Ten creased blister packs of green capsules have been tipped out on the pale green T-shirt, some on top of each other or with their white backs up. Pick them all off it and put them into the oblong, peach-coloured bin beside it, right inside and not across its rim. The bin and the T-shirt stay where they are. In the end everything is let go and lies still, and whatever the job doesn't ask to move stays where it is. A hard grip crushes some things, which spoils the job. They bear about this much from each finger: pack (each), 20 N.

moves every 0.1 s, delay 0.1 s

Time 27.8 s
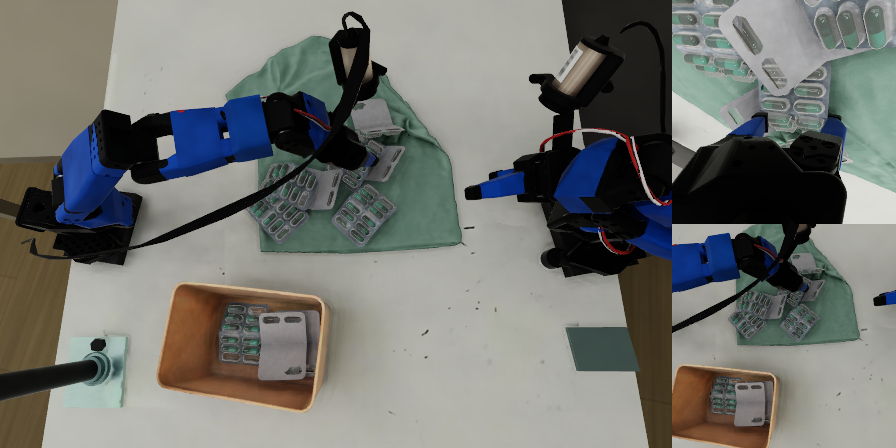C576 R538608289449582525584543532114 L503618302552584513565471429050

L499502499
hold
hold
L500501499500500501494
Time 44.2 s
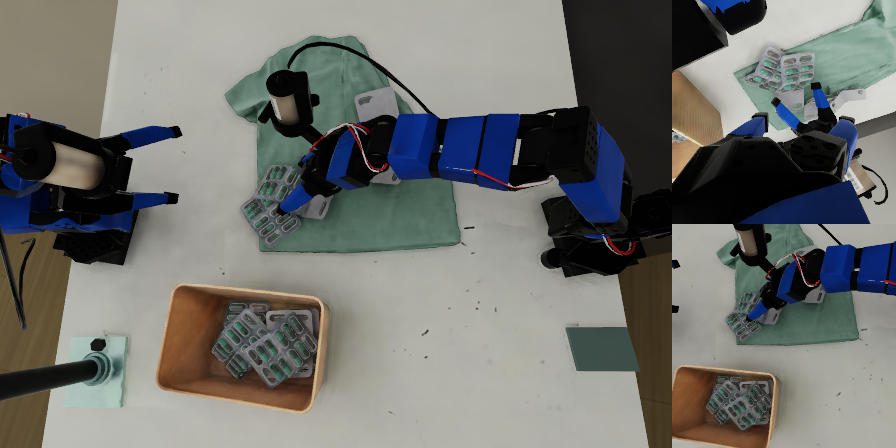C576 R480617295438577515541515590065 L453593285566574507481526405059

R493506501
R495501496500499501493
R496499491500498501493
R497499492500498501487
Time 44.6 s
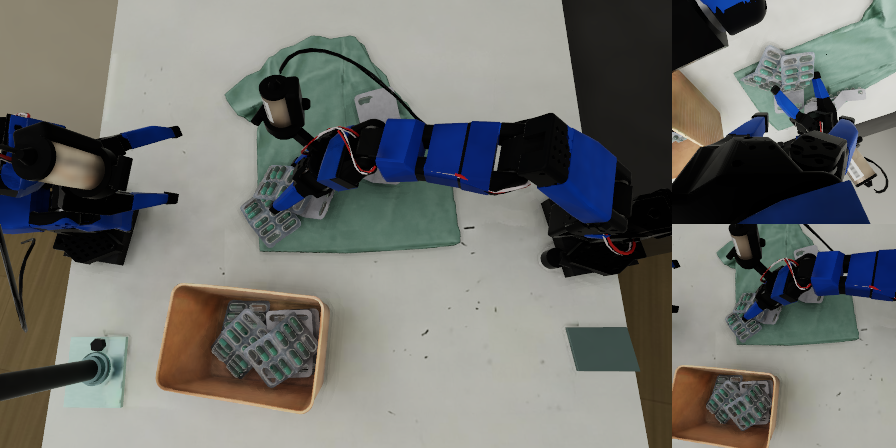C576 R477619296437576516542516590059 L453593285566574507481526405059

R498499495500499500487
R499500496500499500491
R499499497500499500494
R499500497500499500494
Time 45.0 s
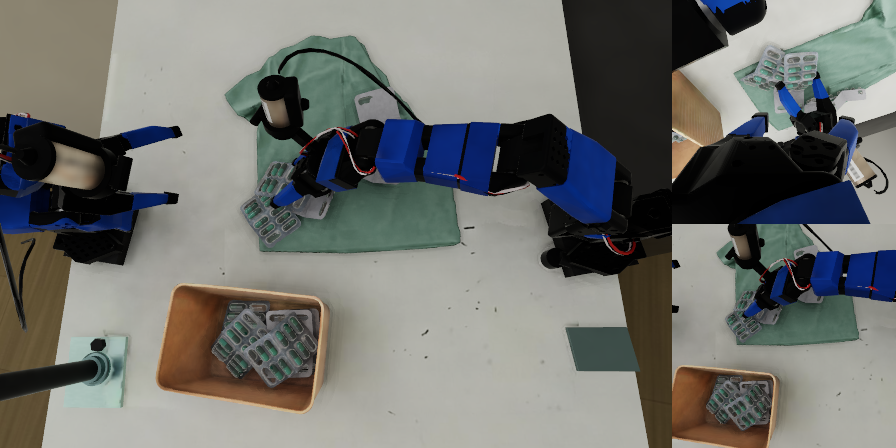C576 R477619296437576515541516590053 L453593285566574507481526405059

R499500496500499500494
R499500497500499500504
hold
hold
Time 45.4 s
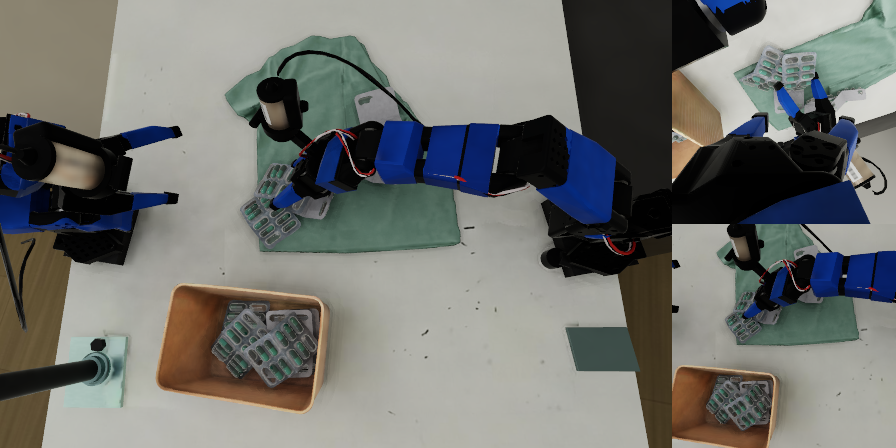C576 R477619295437576515541516590053 L453593285566574507481526405059

hold
R504487500
R506474499
R506463481502493501500
R504459464504485502500
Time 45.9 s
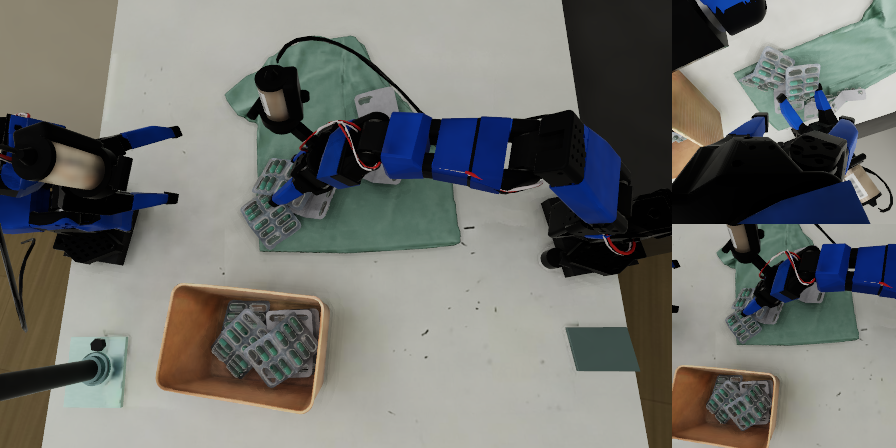C576 R478610293436576514539516591053 L453593285566574507481526405059

R501462449507477503500
R499466446509474504500
R498471442510472509500
R495466442510472517500
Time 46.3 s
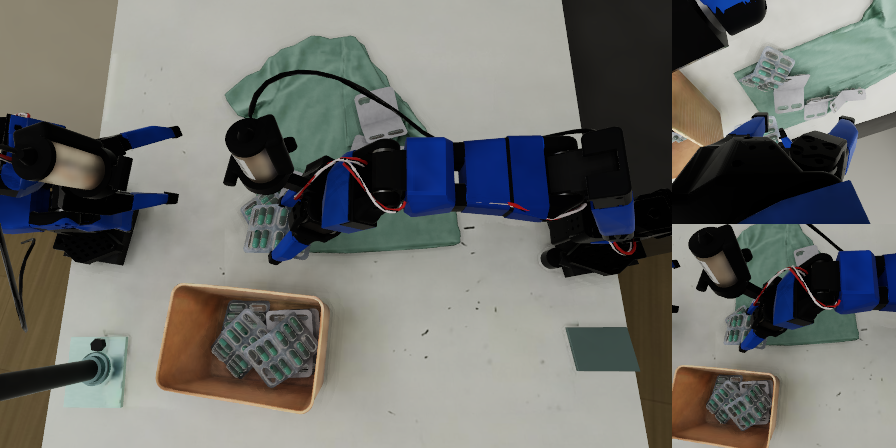C576 R478599272432573500508508599053 L453593285566574507481526405059

R496473440508474518500
R496479438506475518500
R497506458504484508500
R499535478504492495500
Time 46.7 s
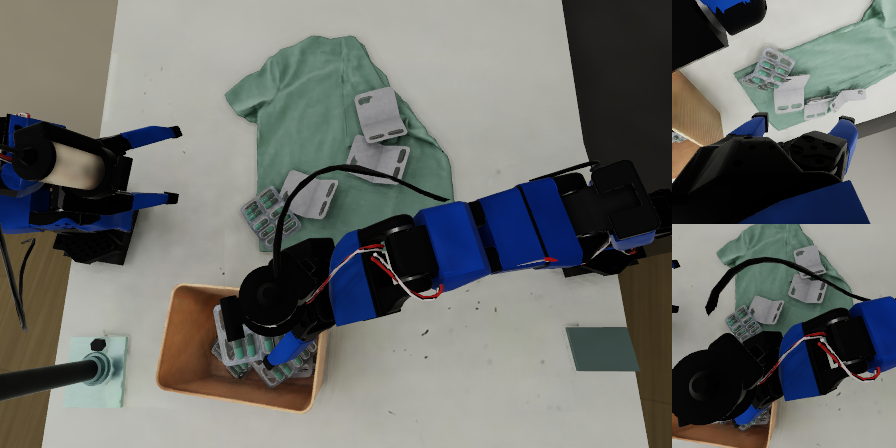C576 R477589245420555476468495595053 L453593285566574507481526405059

R500539494504497490500
R500529499504499491500
R499510500502500496514
R499501500501500500508
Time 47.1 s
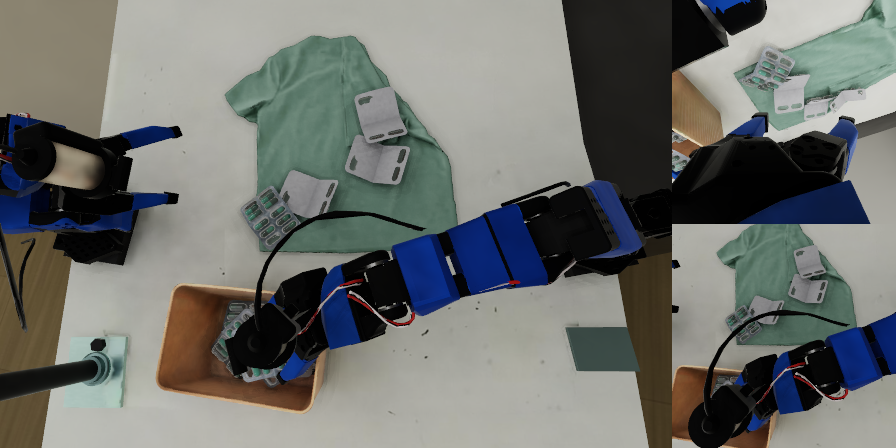C576 R476603244428566478467495594055 L453593285566574507481526405059

hold
hold
hold
hold
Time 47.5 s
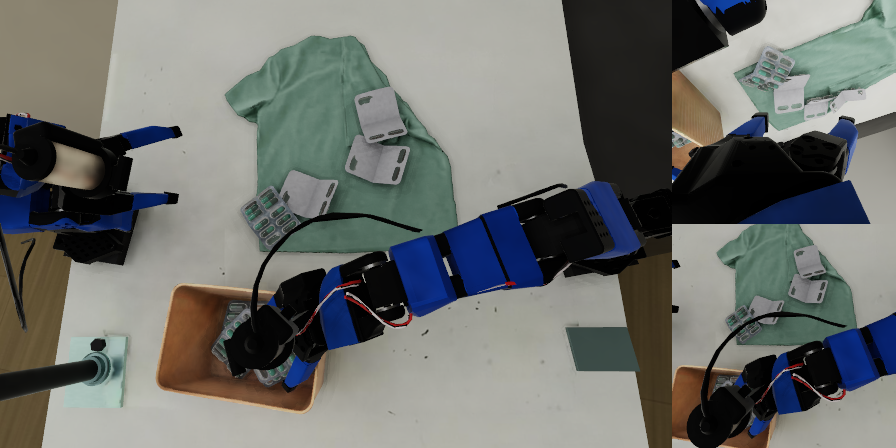C576 R476603244428566478467495594061 L453593285566574507481526405059

hold
hold
hold
hold
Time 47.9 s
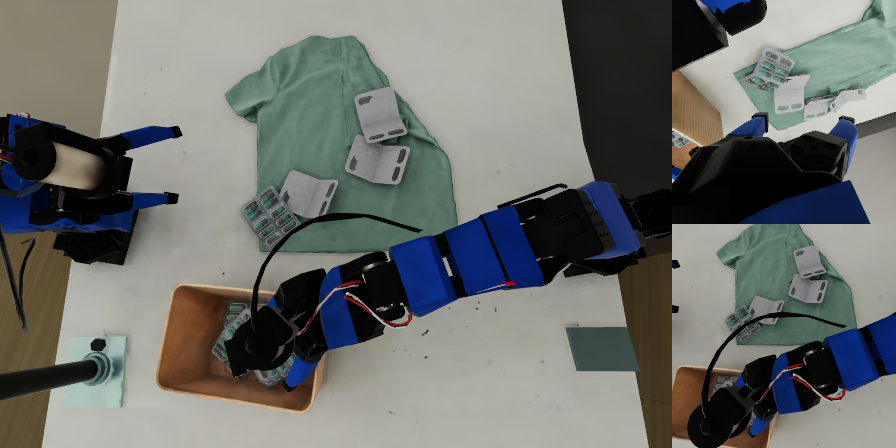C576 R476603244428566478466494594061 L453593285566574507481526405059

hold
R502484503499501503500 L506500499509511503500
R503469506498502506500 L512500499518522505500
R519458519497506500500 L514502499525530507513
R535459531496511492500 L514504500529535508513
R546473540493517491500 L512504500529537508509
